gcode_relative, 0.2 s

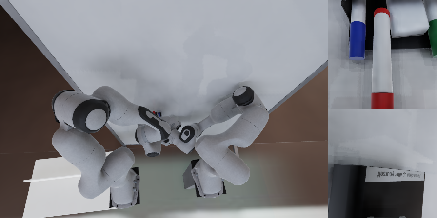R 333 7 165, 74 66 -9, -67 73 -13, 0. L 348 35 310, 96 -7 -28, 7 100 -1, 18. Camera -128 4 1289, 46 -3 -89, -11 -99 -2

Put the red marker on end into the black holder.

T1 G91 G1 X-0.1 Y0.4 Z0.0
T2 G91 G1 X-0.8 Y-0.4 Z-16.0 A0.2 B-0.1 C-0.7 S0.0
